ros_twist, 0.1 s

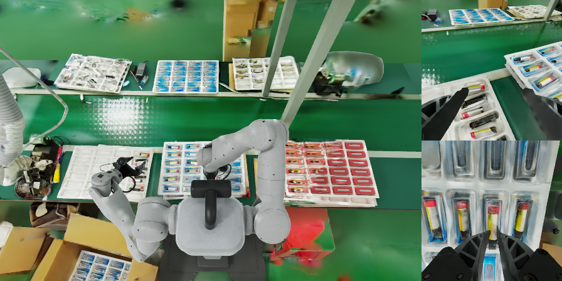R 276 4 106, 0 0 -100, -100 -2 0, 14. L 355 395 148, 73 -34 -59, -38 -92 6, 82. Camera -145 -16 1280, 48 2 -88, 1 -100 -2

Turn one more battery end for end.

right_twist: {linear: {x: -0.001, y: -0.001, z: -0.025}, angular: {x: 0.00, y: 0.00, z: 0.00}}
right_gripper: {position: 0.009}
left_twist: {linear: {x: 0.000, y: 0.000, z: 0.000}, angular: {x: 0.00, y: 0.00, z: 0.00}}
left_gripper: {position: 0.082}
